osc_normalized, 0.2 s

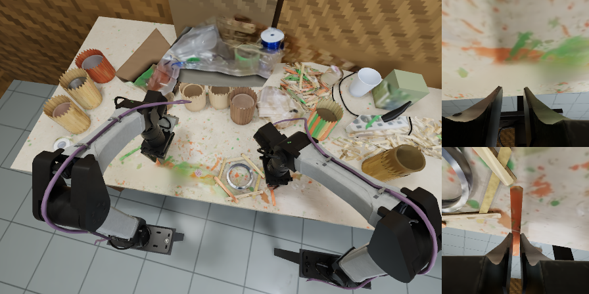R 218 -91 54, 2 1 -100, 25 -97 -1, 9. L 252 303 58, 0 0 -100, -16 -99 0, 26. Camera 38 53 747, 39 6 -92, 15 -99 0

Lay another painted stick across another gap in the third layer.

[0.022, 0.039, -0.001, 0.002, -0.003, -0.110, 1.00, 0.030, 0.143, 0.002, -0.001, -0.004, -0.134, 0.40]
